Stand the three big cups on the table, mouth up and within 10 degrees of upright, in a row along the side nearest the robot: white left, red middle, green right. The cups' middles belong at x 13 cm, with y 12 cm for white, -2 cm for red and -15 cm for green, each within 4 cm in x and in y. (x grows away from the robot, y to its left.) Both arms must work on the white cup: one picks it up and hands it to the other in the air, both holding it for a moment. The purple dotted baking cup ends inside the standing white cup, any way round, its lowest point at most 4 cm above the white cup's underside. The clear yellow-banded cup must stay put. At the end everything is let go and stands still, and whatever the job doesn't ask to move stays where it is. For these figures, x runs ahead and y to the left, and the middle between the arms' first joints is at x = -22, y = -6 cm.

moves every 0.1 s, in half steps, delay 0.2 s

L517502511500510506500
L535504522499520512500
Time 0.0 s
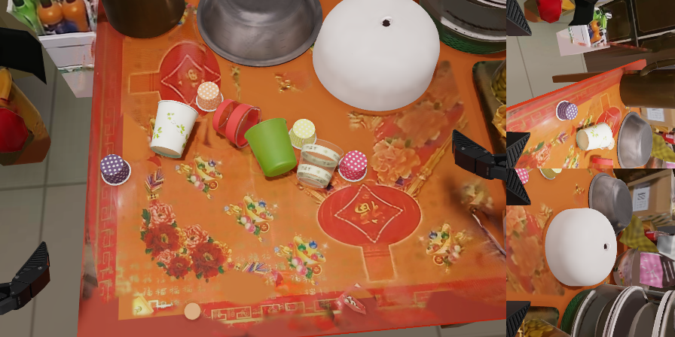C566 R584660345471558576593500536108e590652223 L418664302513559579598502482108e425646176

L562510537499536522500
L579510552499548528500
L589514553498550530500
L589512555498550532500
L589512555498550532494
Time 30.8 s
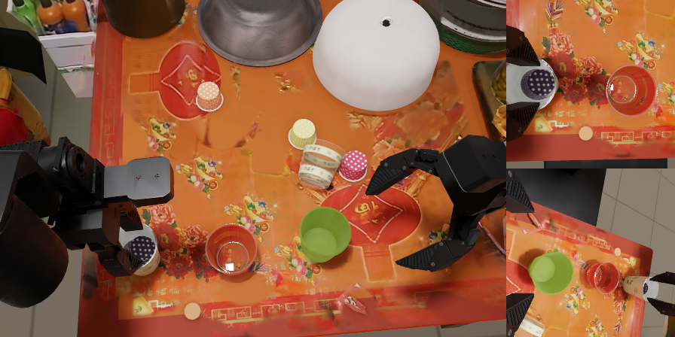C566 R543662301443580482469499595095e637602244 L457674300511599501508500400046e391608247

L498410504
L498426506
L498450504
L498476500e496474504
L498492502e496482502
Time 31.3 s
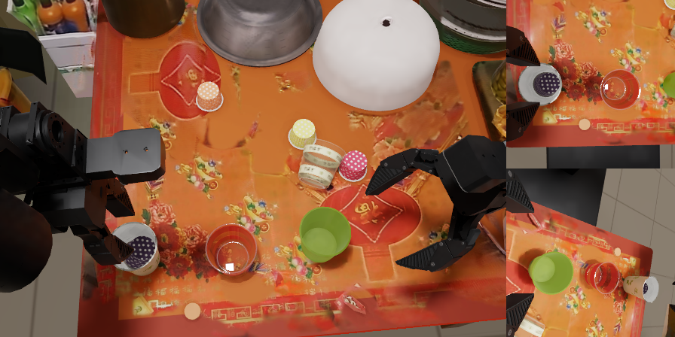C566 R543662301443580482469499595095e637602244 L457658300512599501508500400046e390601249

L496498502
hold
hold
hold
hold
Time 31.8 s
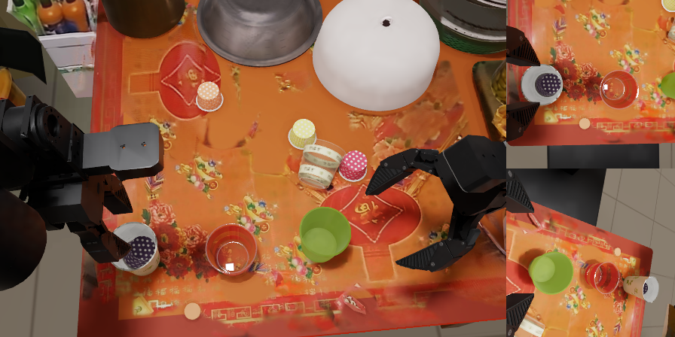C566 R543662301443580482469499595095e637602244 L457656300512599501508500400046e390599250

hold
hold
hold
hold
hold
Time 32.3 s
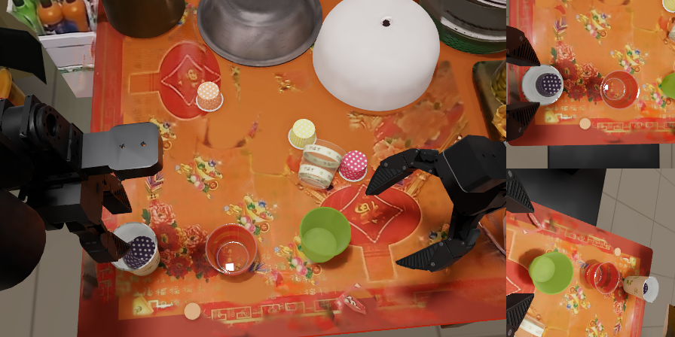C566 R543662301443580482469499595095e637602244 L457656300511599501508500400046e390598250

hold
hold
hold
hold
hold
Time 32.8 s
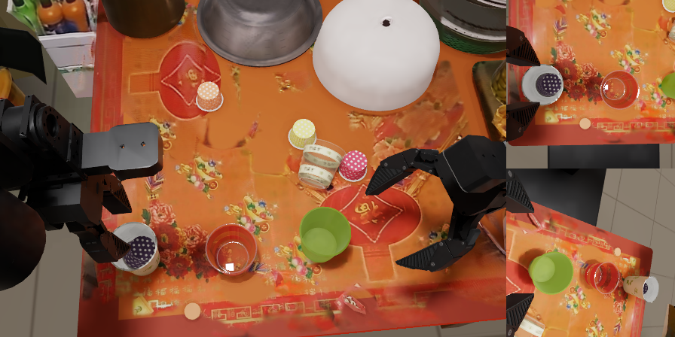C566 R543662301443580482469499595095e637602244 L457656300511599501508500400046e390598250

done
